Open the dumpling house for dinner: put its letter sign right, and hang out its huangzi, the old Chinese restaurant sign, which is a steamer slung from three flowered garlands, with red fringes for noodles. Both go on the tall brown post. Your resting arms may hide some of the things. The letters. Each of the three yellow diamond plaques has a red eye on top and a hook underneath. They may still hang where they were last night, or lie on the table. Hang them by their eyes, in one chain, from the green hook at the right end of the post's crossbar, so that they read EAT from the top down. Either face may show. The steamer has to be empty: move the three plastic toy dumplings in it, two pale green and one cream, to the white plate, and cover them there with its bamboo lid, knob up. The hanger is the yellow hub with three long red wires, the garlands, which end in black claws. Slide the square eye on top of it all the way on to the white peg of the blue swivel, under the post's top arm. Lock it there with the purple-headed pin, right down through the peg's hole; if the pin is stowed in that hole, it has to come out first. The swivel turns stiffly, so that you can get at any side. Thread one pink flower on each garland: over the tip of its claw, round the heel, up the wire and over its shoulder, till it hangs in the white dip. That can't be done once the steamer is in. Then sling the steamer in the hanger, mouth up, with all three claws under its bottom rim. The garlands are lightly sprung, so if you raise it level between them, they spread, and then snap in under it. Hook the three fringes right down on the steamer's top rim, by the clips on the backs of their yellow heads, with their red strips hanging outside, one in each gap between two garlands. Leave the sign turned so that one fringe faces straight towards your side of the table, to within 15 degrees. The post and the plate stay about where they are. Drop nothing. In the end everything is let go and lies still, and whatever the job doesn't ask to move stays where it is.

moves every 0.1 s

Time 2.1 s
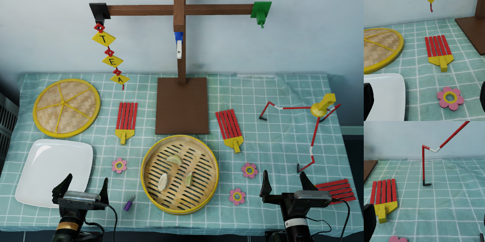C565 R571701300501523597600503498100 L424703301507530595599508490099

L506503500491499491461
L513505501482498483461
L520505502473497476475
L524503504469495472494
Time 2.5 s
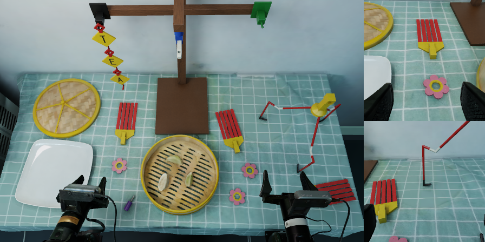C565 R571701300501523597600503498100 L428706301512548587599491492061

L527504505466494473500
L529505505464493474500
L533506506462496481500
L537506506460500487500
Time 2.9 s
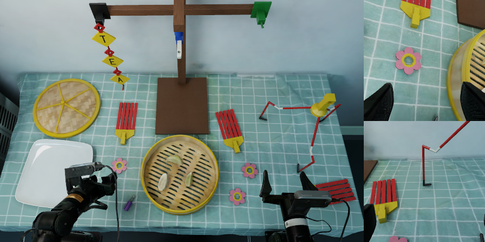C565 R571701300501523597600503498100 L437708303522576561594468507061

L544507505464510499500
L548508503468519508500
L554510500473525517500
L556511498477526522500
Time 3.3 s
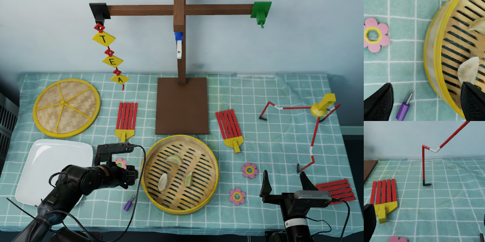C565 R571701300501523597600503498100 L454711304522594525598479495061

L561515496481522523500
L563518496484517522500
L553519496488510517500
L541518496492505512500
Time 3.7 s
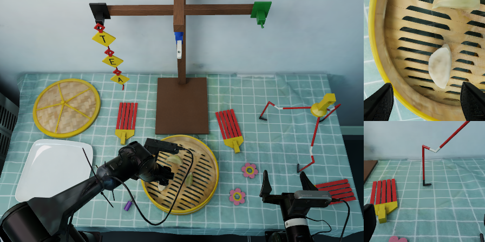C565 R571701300501523597600503498100 L473717303503600506597498477061

L522511497496501507500
L510505498498499504500
L502501498
hold
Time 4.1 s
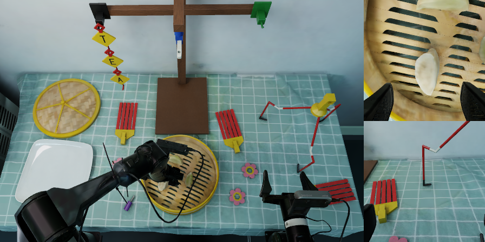C565 R571701300501523597600503498100 L477719303499600504597502477061

hold
hold
hold
hold
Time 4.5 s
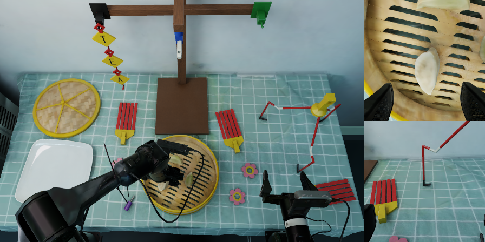C565 R571701300501523597600503498100 L477719303499600504597502477061

hold
hold
hold
L502511499500502499500
L503521498501503498500
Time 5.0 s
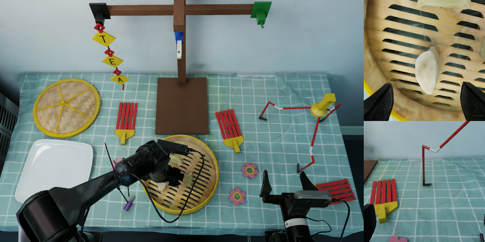C565 R571701300501523597600503498100 L477720302498600504597503477061

L502521497501503499500
L502522497
L501520497500502500500
L500516497
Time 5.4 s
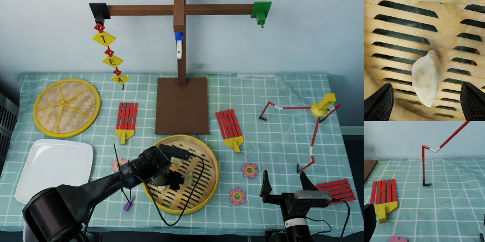C565 R571701300501523597600503498100 L477727301498600504597503476061

L499515498
L500513498
L500513499
L500510499
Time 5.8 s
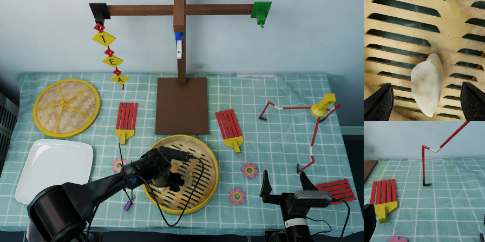C565 R571701300501523597600503498100 L477730301498600504597503475061

L499509499
L499510498
L499511498
L499511498
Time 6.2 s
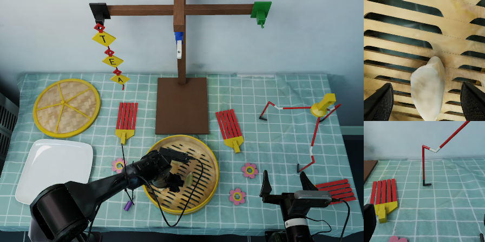C565 R571701300501523597600503498100 L477733301498600504597503475061

L499509498
L499506498
L499503499
L500502499
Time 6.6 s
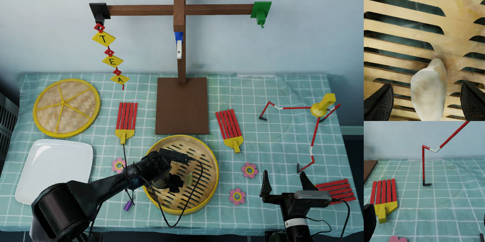C565 R571701300501523597600503498100 L477734301498600504597503475061

L500502499
L500502499
hold
hold
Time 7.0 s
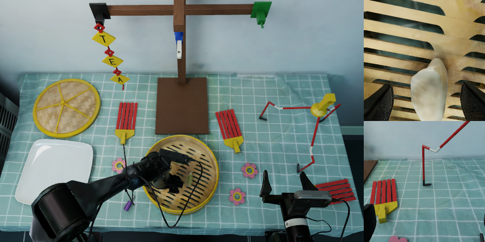C565 R571701300501523597600503498100 L477734301498600504597503474061

hold
hold
L500500500499500500460
L500500500499500500460
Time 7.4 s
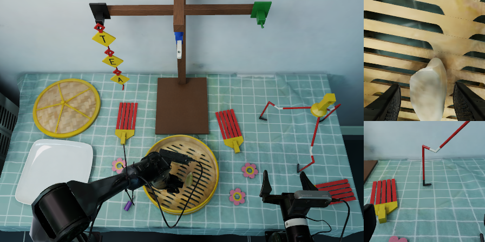C565 R571701300501523597600503498100 L477734300498600504597502474040

L499500500499500501461
L499500500500500501477
L500499501500500500478
L500499501500500500478
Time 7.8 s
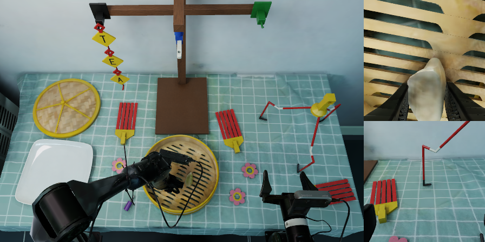C565 R571701300501523597600503498100 L477735300498600503597502474031

L498485499499500501490
L496470497499500502490
L493462502499498500490
L491460508500496497490
